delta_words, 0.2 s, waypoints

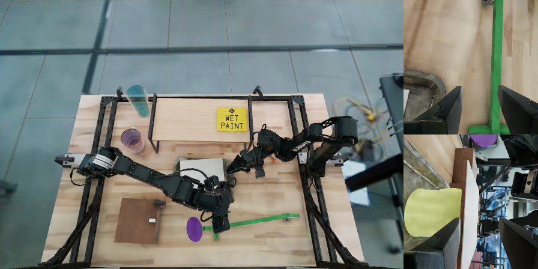R 98 920 271, -86 16 -49, -14 -99 -8, 34. L 79 902 133, 62 79 -1, 18 -16 -97, 32. Camera 1038, -1 91 42, 100 1 0

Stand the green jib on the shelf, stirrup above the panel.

R right 0 tipaway 0 open 1 L right 2 near 3 cw 1 close 1
